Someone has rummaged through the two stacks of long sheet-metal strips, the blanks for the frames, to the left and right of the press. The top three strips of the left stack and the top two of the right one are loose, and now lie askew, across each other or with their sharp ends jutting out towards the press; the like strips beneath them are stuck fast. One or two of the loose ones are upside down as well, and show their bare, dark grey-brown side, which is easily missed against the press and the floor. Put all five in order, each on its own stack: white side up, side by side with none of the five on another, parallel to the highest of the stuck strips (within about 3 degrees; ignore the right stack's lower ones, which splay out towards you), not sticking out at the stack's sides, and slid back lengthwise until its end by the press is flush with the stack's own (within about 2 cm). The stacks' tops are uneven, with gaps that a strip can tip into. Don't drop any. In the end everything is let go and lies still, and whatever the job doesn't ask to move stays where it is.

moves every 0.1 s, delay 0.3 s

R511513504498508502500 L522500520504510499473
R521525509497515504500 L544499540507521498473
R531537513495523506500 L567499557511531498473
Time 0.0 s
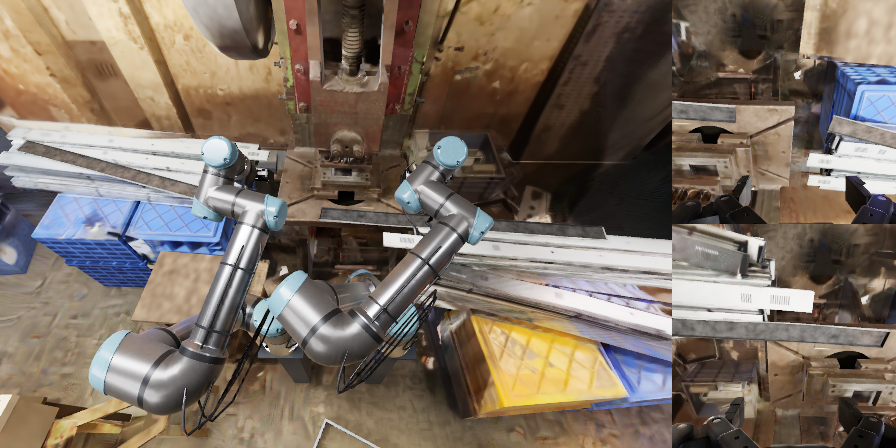C556 R565701426503588548400501503087 L430698426499586551400499501087

R537545516495527507500 L583499568514538498490
R541549517494530507500 L594499570518542499484
R542551517494531507500 L600499569521545499500
R543552517494532507500 L605500564524547500500
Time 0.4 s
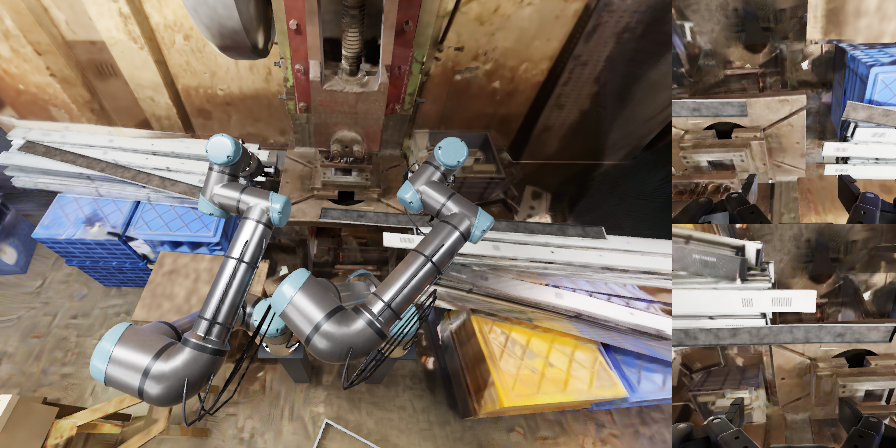C556 R570707428506589545401498517087 L441697435510583555402500518063

R543553517493532508500 L608500559527549501500
R543553518493532508500 L610503551530549502500
R543553518493532508500 L611505544532550502500
R532541513495524506500 L584505531525538502500
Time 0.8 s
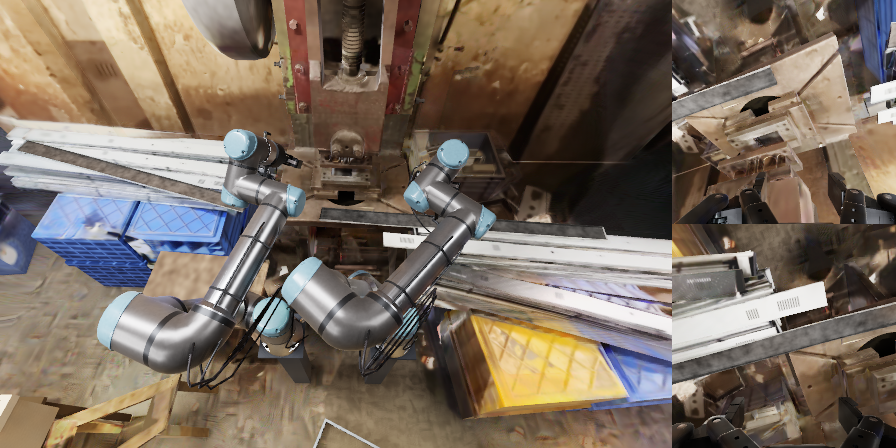C556 R579718431510592539408494539087 L461697450530574560413495549060

R522528509497517504500 L558504519518526501500
R512516505498510502500 L532503510510515501500
R506508503499505501500 L516502504505507500500
R503504501 L508501502502503500500
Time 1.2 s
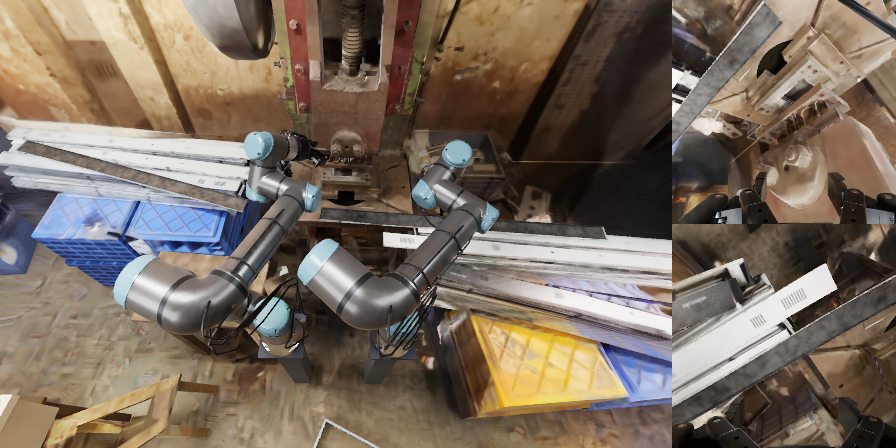C556 R590731436513594530422491562087 L488698462554559560440477577060

R501502501 L504501501
L502501500
hold
hold
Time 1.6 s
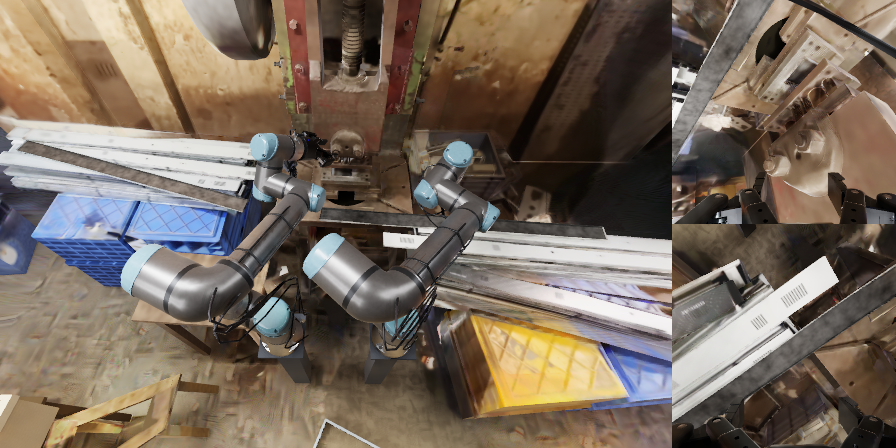C556 R591733436514595529425491566087 L492698463558556559445474579060

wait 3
R510512504499507502500 L524505504509511501500
R521524508497515504500 L550510508519523502500
R531536512496523505500 L572519508528534502500
R538544515495528506500 L587528506534540503500
R541548516494530507500 L591538497538543503500
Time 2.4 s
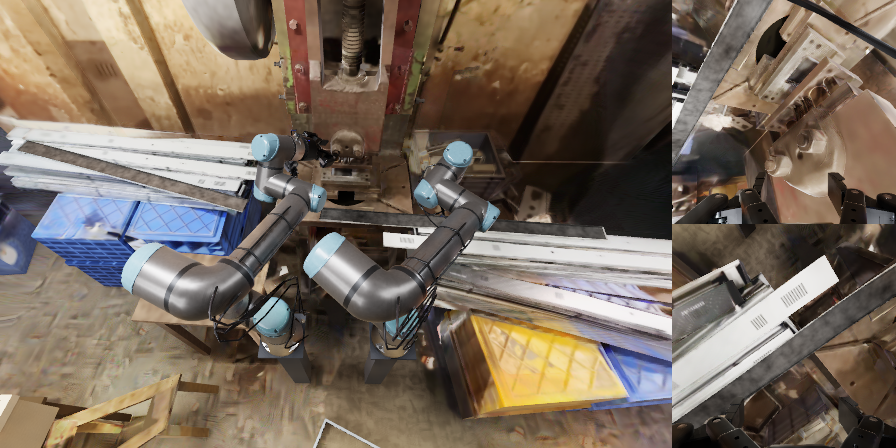C556 R592734437514595528427491568087 L495699464560555558448471581060

R543551517494532507500 L591547490541544503500
R543552517494532508500 L586556479543543502500
R544552517493532508500 L581564470544543501500
R544552518493532508500 L572571458545542500500
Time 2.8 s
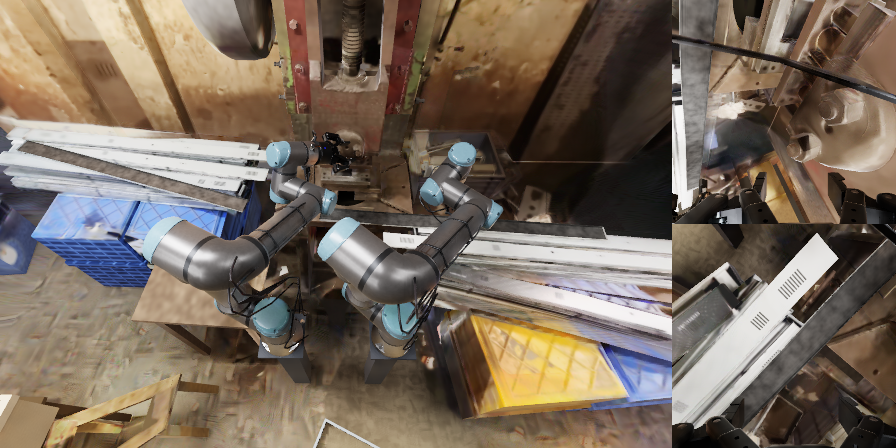C556 R600743440514597521442491581087 L513705466575543550473450582060

R544552518493532508500 L565577448546541498500
R544553518493533508500 L555581437547540497500
R544553517494533507500 L546584429547538495500
R544553517494533507500 L535584420547536493500
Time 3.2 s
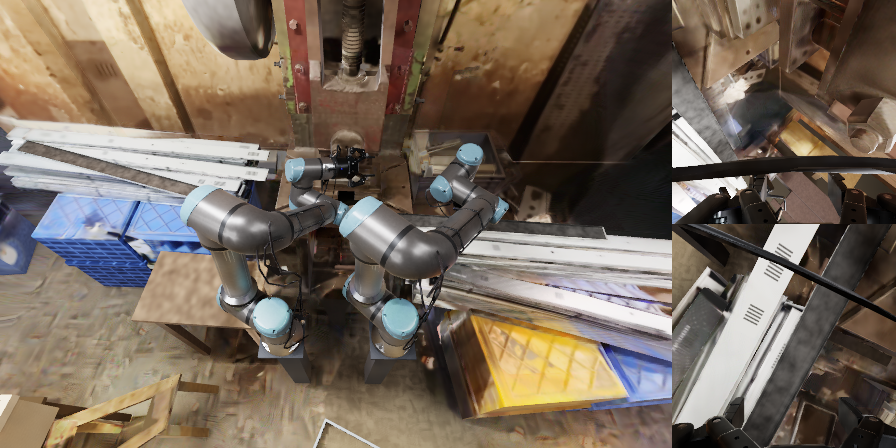C556 R611757445511599511469493595087 L536721458591527530504420560060

R544553517494533507500 L526584414546535492500
R533540513495525506500 L516564432535526493500
R523528509496517504500 L508544451524518495500
R513516505498510503500 L503525471514510497500
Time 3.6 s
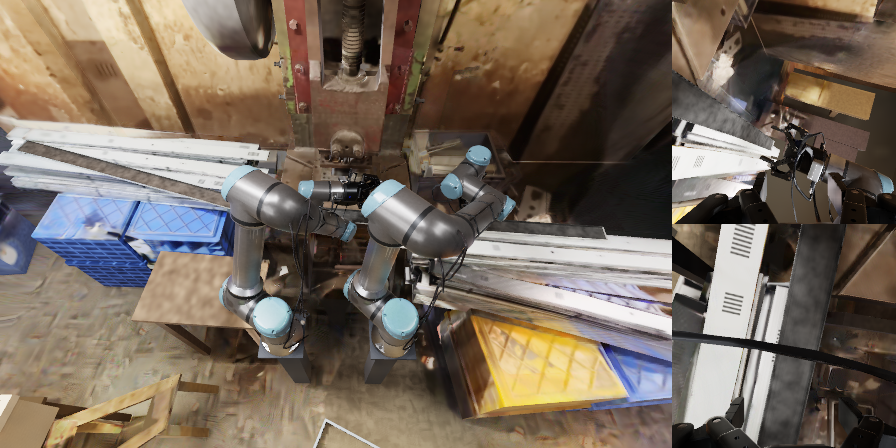C556 R621770449507600503496497600087 L547741441598516508513403522060

R507508502499505501500 L501513485507505498500
R504504501 L500506493504503499500
R502502500 L500503497
L500502498
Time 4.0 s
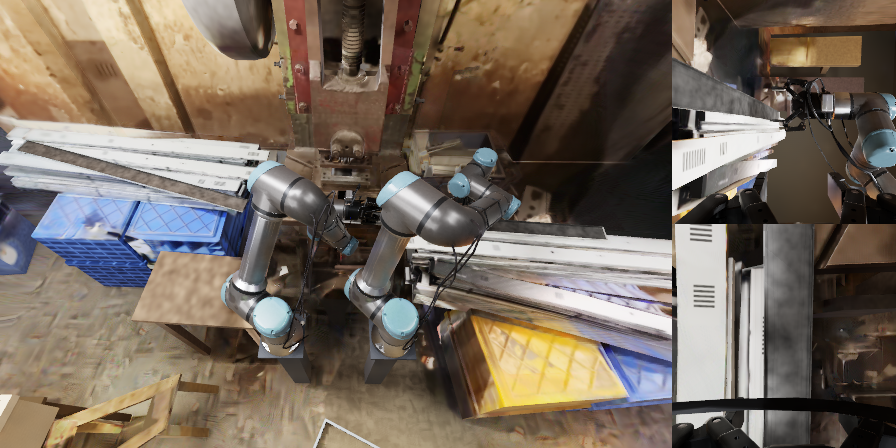C556 R626776451504600500510500600087 L549751430599511497511401501060

hold
hold
hold
L500499502
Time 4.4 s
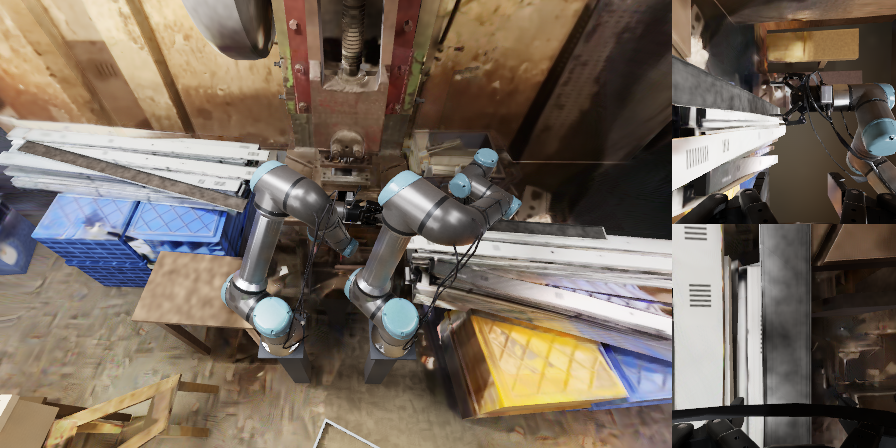C556 R627777451504600500511500599087 L549752429599511495511401499060

hold
R499516499
R498532499500499501500
R498548498
R498559498
R498556499
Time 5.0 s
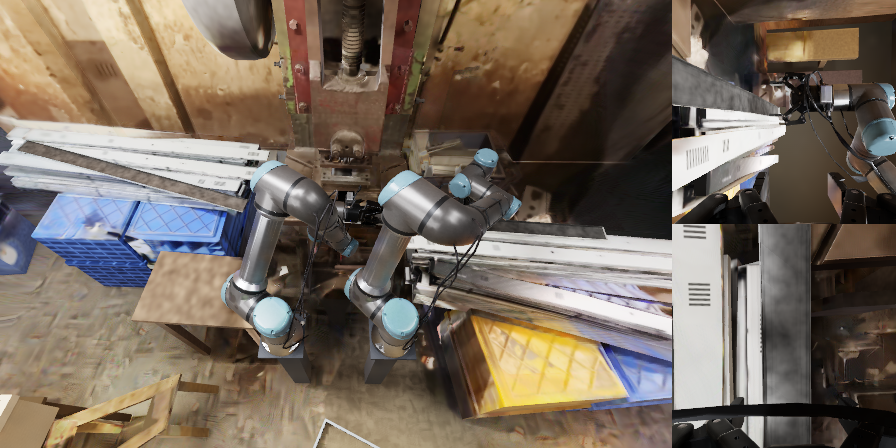C556 R627778451504600500511500599087 L549752429599511495511401499060

R499551499
R499539500
R499529500
R499519500
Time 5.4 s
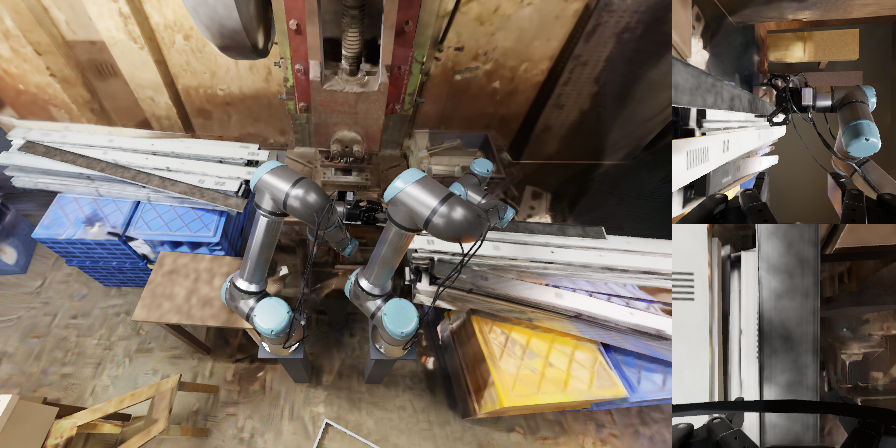C556 R627791451504600500510500599087 L549752429599511495511401499060

R499512500
R499507500500500500486
R499504500500500500486
R499502500500500500486
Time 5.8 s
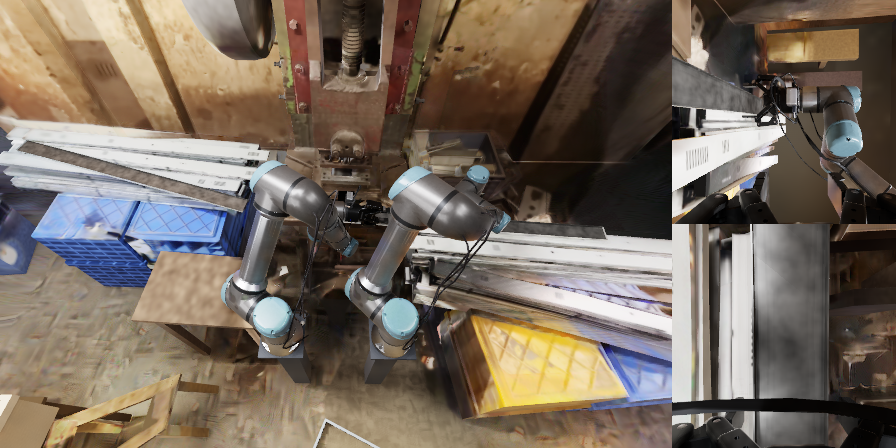C556 R627798451504600500510500599087 L549752429599511495511401499060

hold
R499499500500500500460
R498496498500500501460
R498496498500500501460
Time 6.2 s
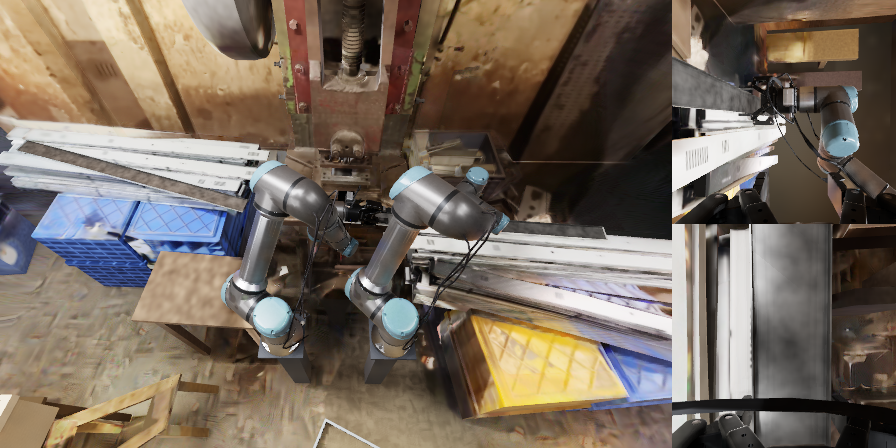C556 R627798451504600500510500599074 L549752429599511495511401499060

R498496498500500501460
R500500500500500500460
R500500500500500500460
R500499500500500500460
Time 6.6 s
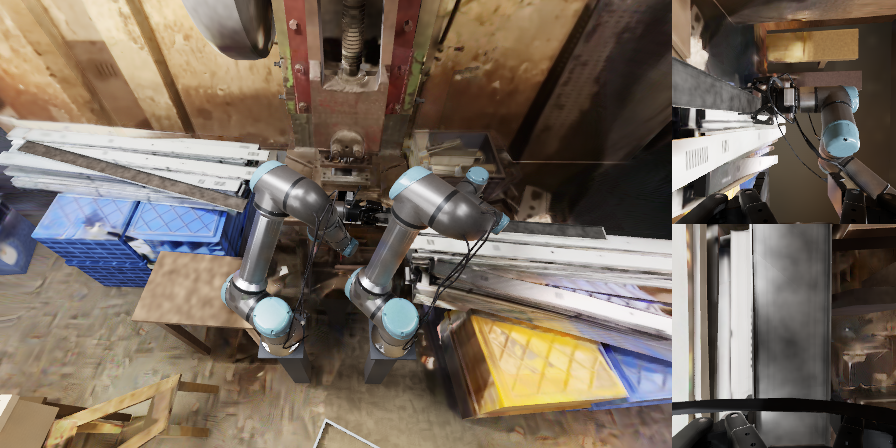C556 R627798451504600500510500599069 L549752429599511495511401499060

R499494500
R497489499
R497489498
R497489499
R499491500
R499493500
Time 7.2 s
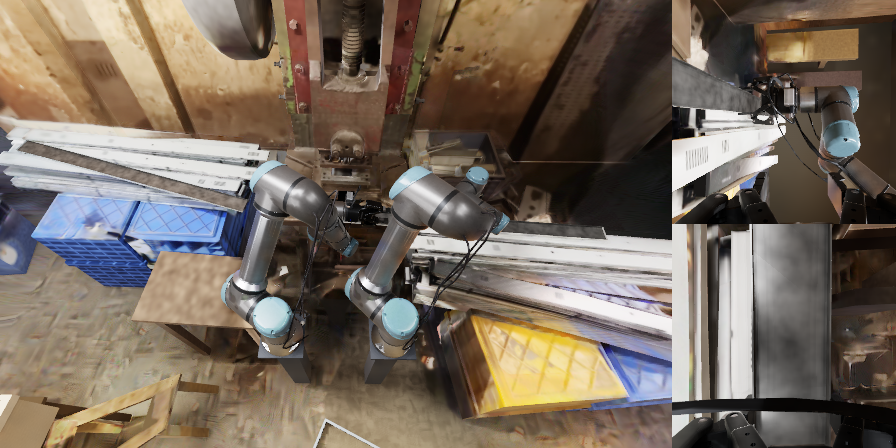C556 R626798450503600500510500599069 L549752429599511495511401499060

R500495500
R500495500
R500496501
R500497501
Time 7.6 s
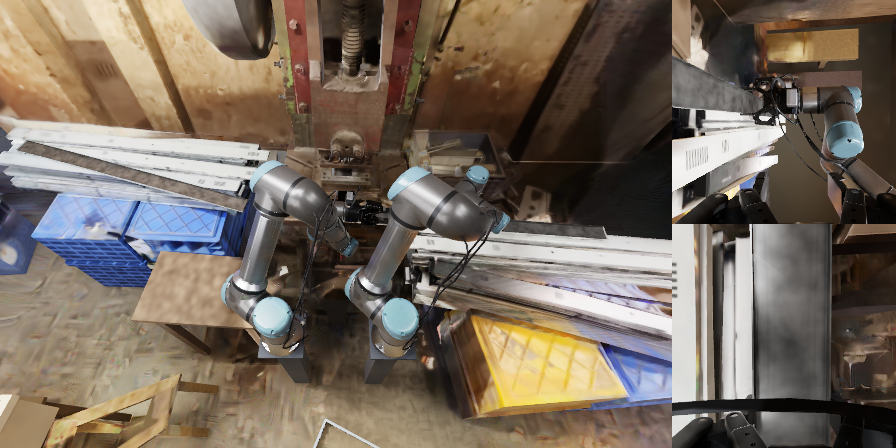C556 R626796450504600500510500599069 L549752429599511495511401499060

R500498501
R506486500
R512473499
R535468493500499501490
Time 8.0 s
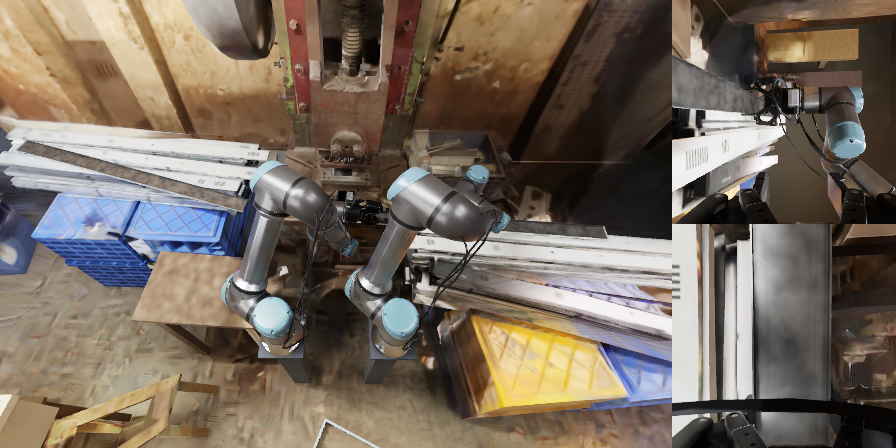C556 R626795450504600500510500599069 L549752429599511495511401499060

R557468488
R578474482
R594480477500498502490
R603487474
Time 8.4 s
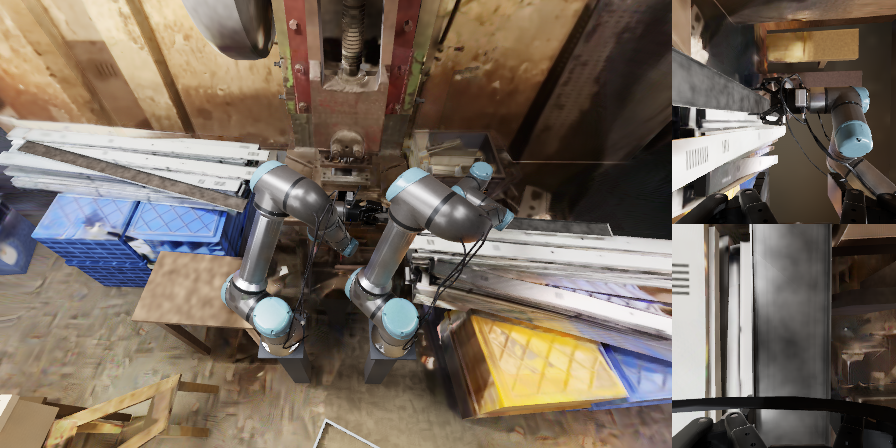C556 R629790450504600500510500599069 L549752429599511495511401499060

R608490473
R610492472500498502490
R611493471
R610493471500498502490
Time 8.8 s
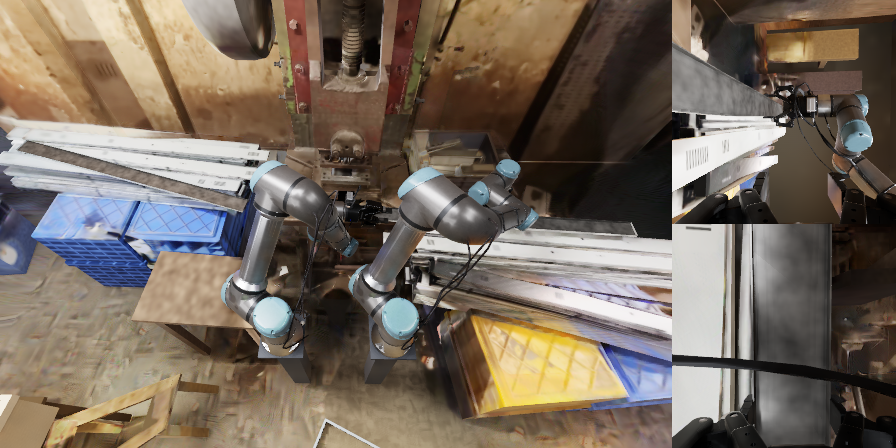C556 R650784446503600500509500600069 L549752429599511495511401499060

R609493471500498503490
R604491470500498504490
R599489470500498504490
R591487470500498505490 L511502499
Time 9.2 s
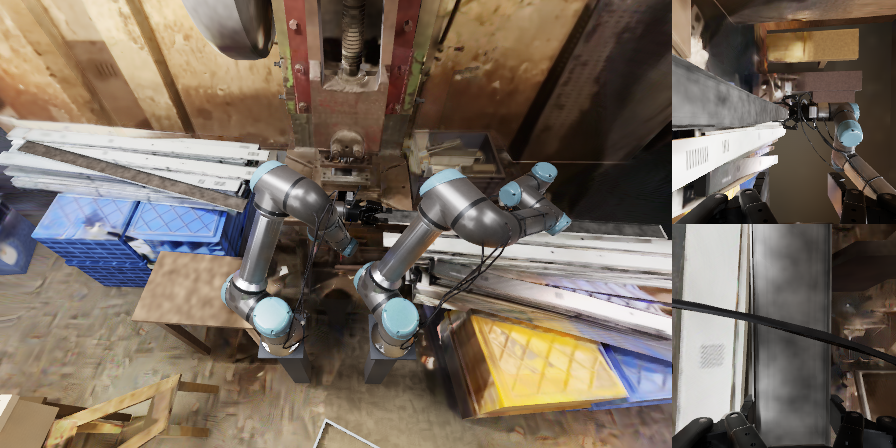C556 R676781439501600500507500600069 L549752429599511495511401499060

R585485470500498506490 L523505499
R580484470500498506490 L533507499
R576483470500498507490 L540509498
R564486474500498506490 L544510498
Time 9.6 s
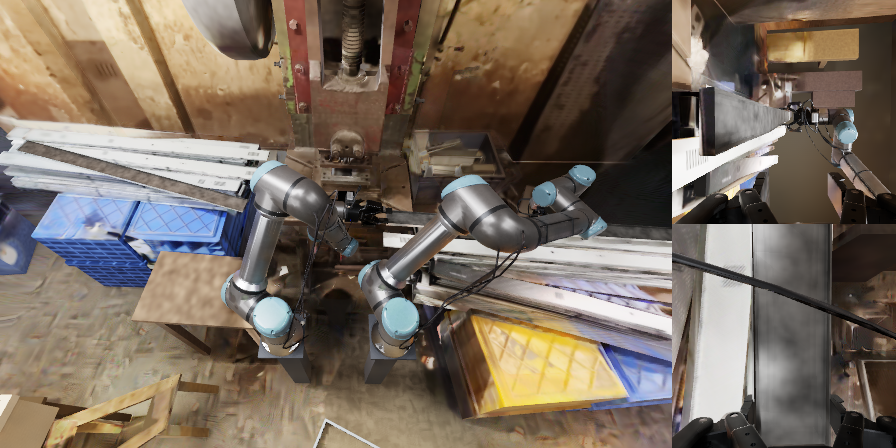C556 R703777432498600500506500600069 L550752429599511495511401499060

R554489477500499505490 L546510498
R536494484500499504490 L535508499
R523498489 L524505499
R512501494 L514503499
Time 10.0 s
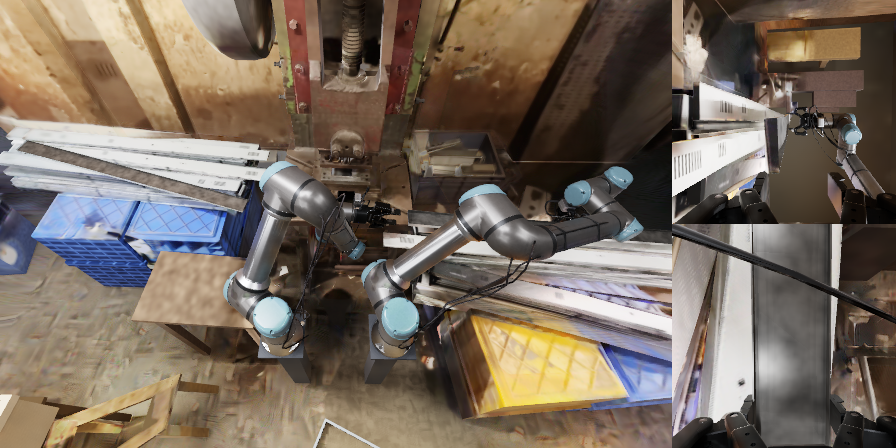C556 R719773426493600500504500600069 L558754429599511495511401499060

R506503496 L507501500
R503504498 L503500500
R502504498
R501504499
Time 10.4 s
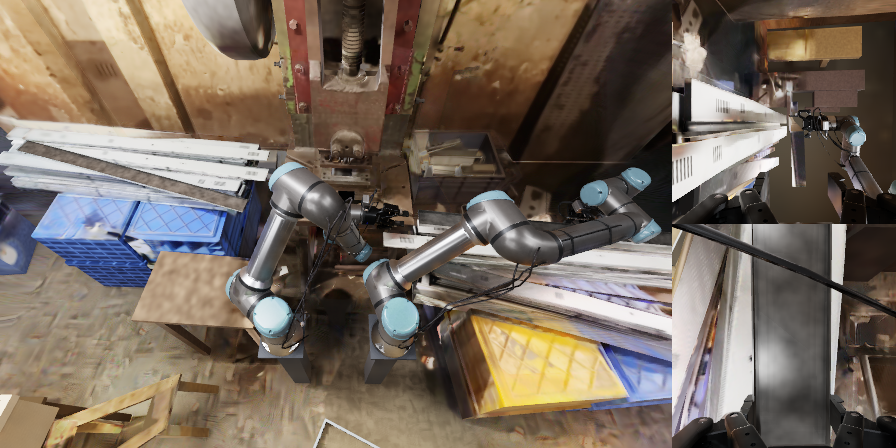C556 R725771423491600500503500600069 L565756428599511495511401499060

R501503499
R500502500
hold
hold
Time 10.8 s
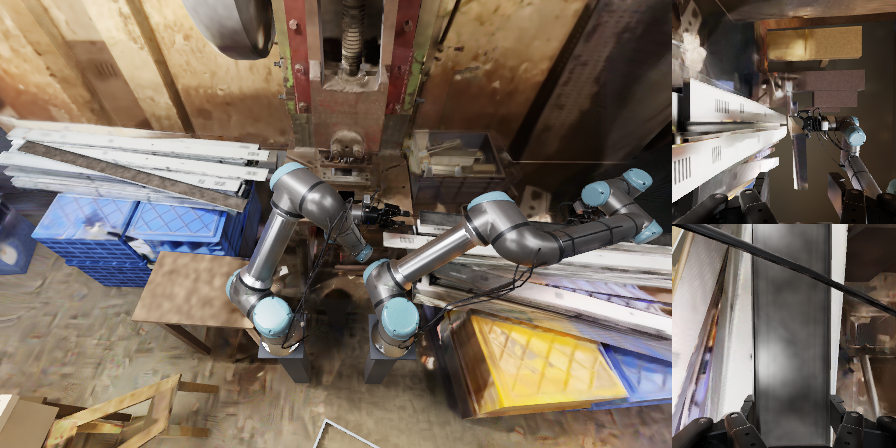C556 R726772423490600500503500600069 L566756429599511495511401499060

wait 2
L516499503500500500492
L533499506500500501492
L547501506499500501482
L556503503499500501482
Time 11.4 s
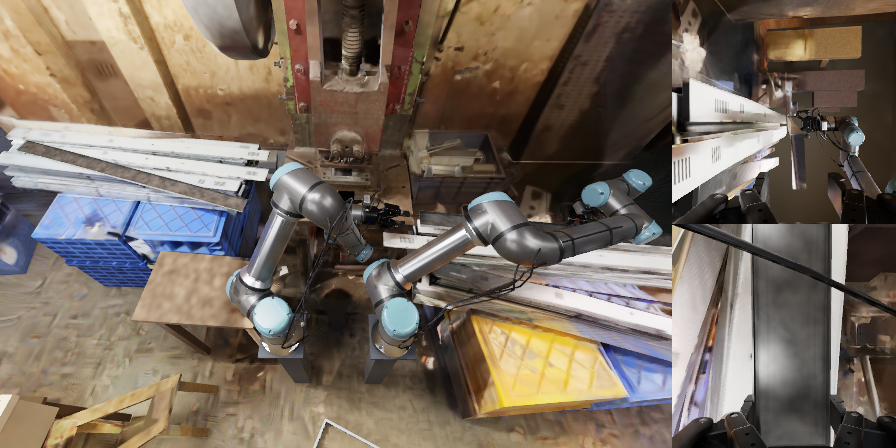C556 R726772423490600500503500600069 L566756429599511495511401499060

L552504501499500501480
L545504499500500500482
R500499500 L532503499500500500489
R500501500 L522503499500500500492
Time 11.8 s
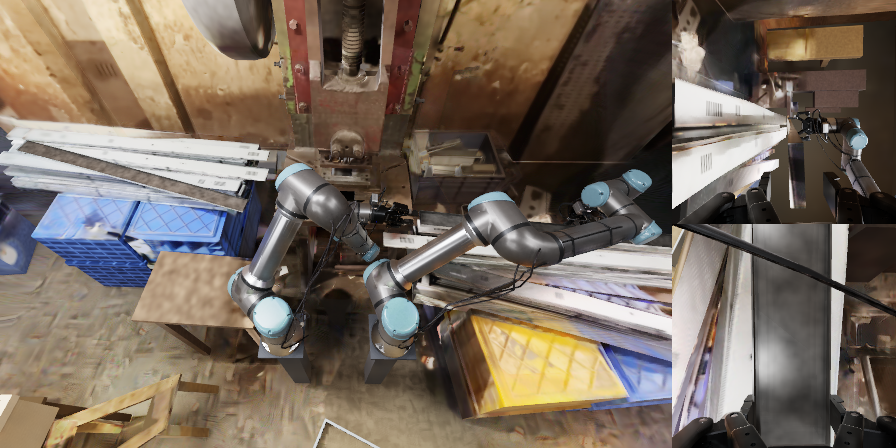C556 R726773423490600500503500600069 L577756430599511495511401499045

L513502499500500500463
L507502500500500500466
L504501500500500500466
L502501500500500500466
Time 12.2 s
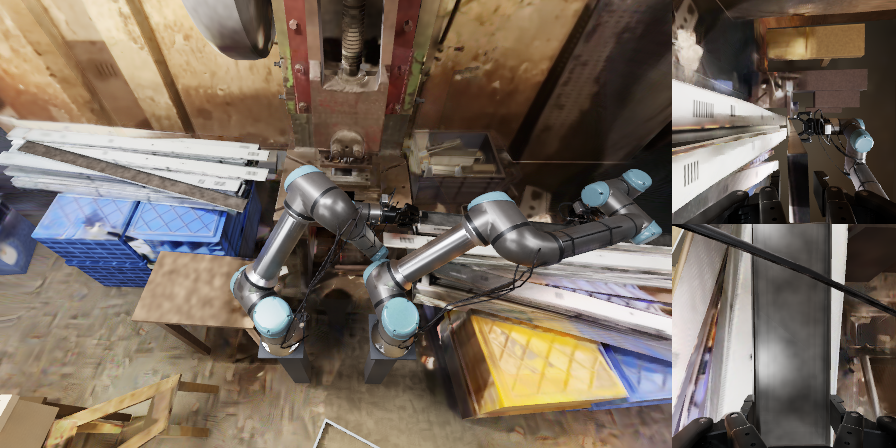C556 R726772423490600500503500600069 L584756430599511495511401499035

L501501500500500500477
L501501500500500500483
L501500500500500500483
L501500500500500500483
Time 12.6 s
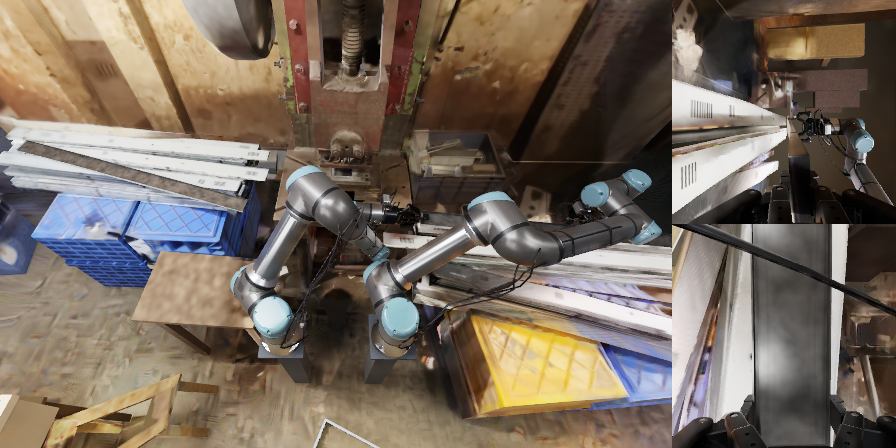C556 R726772423491600500503500600069 L585757430599511495511401499018

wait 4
R499501499500500500516
R499502499500500500516
R499513503500501501513
R499523507500502502513
R500520507500502502511 L500500499517502500490
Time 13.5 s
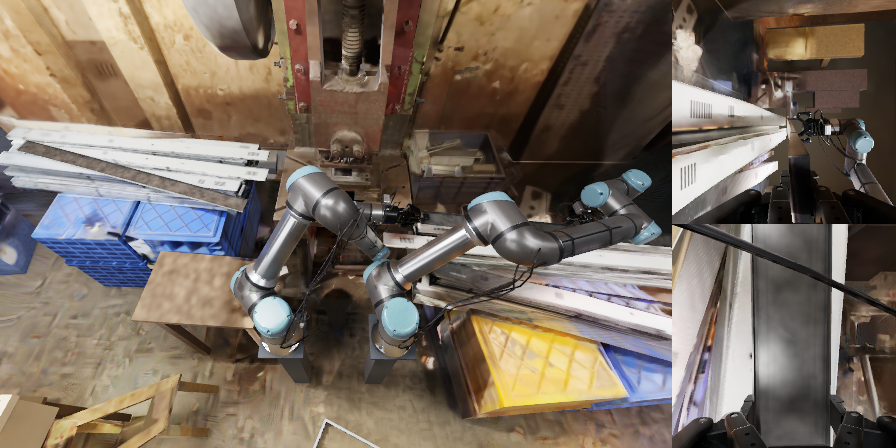C556 R726773423491600500503500600069 L585757430599511495511401499018

R500516507 L500500500535504499490
R501508504 L500500500552506498490
R501500502 L499500500564507497490
R501497501500501501487 L499499500570508496490
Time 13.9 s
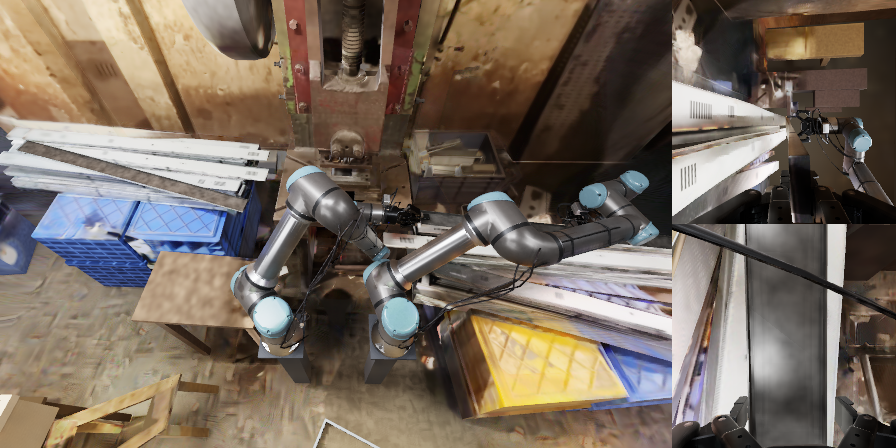C556 R726775424490600501505500600082 L585757430599511495511401495018

R500496500500500501487 L499499499572508496490
R500497499500500501472 L499499499574509496490
R500497498500500500472 L499499500574508496490
R500499497500500500475 L499500500574508496490
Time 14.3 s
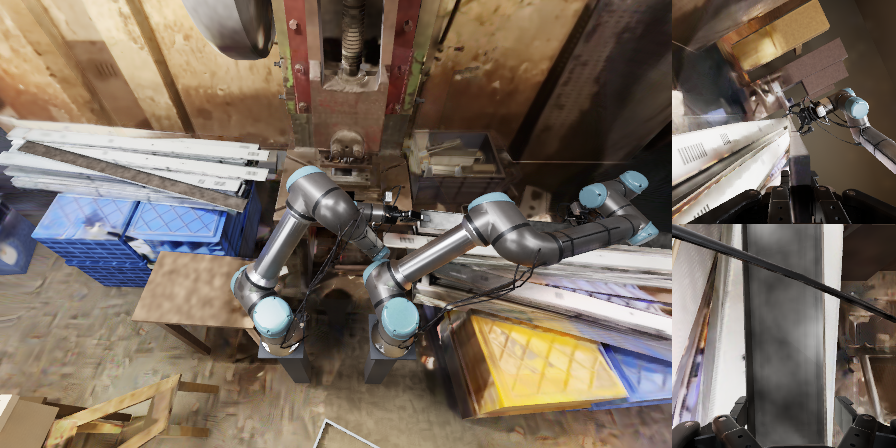C556 R726775425490599501505500600082 L585757430599511495506418443018

R500500496500500500477 L499500500574508496490
R500499495500500500504 L499499500574508496490
R500498494 L499499500575508496490
R500499494500500500526 L500499500575508496490
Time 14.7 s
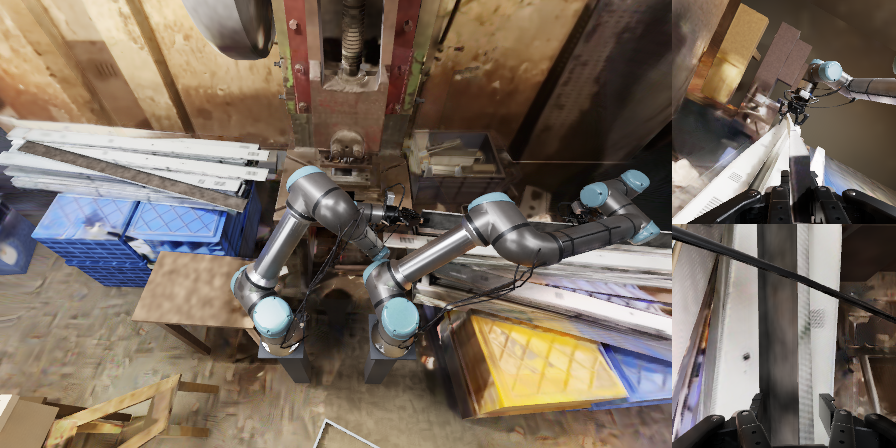C556 R726775424490599501505500600054 L585757429599511495499467406018

R500500494500500500526 L500500500575508496490
R500502494500500500522 L500500500574508496490
R500503494500500501520 L499500500574509496490
R499505494500500501511 L499500500574509496490
